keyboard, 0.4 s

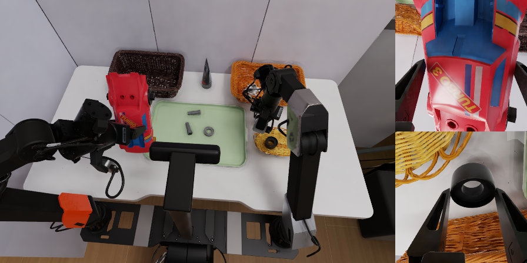R 251 748 479, 5 99 11, -92 0 40, 45. L -189 555 331, 34 67 66, -94 18 30, 90. Camera 799, 0 87 49, 100 -1 0

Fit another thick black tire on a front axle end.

R> x14 L> x40
